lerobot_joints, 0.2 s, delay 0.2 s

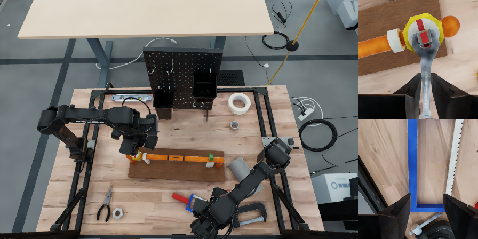R joints 40 125 102 -67 0 62, -271 -144 64, 1 -1 -100, 93 -37 2, 37. L joints 3 92 79 -76 0 110, 10 173 159, 0 1 -100, 31 95 1, 11. Camera -314 -31 1029, 45 2 -89, 0 -100 -3
{"right_j1.pos": 40.2, "right_j2.pos": 125.1, "right_j3.pos": 101.9, "right_j4.pos": -67.3, "right_j5.pos": 0.2, "right_j6.pos": 62.0, "right_grip.pos": 47, "left_j1.pos": 2.7, "left_j2.pos": 92.5, "left_j3.pos": 79.2, "left_j4.pos": -76.1, "left_j5.pos": 0.2, "left_j6.pos": 109.7, "left_grip.pos": 14}

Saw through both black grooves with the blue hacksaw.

{"right_j1.pos": 40.3, "right_j2.pos": 126.9, "right_j3.pos": 104.9, "right_j4.pos": -68.2, "right_j5.pos": 0.1, "right_j6.pos": 62.1, "right_grip.pos": 45, "left_j1.pos": 2.7, "left_j2.pos": 92.4, "left_j3.pos": 79.2, "left_j4.pos": -76.1, "left_j5.pos": 0.2, "left_j6.pos": 109.7, "left_grip.pos": 0}
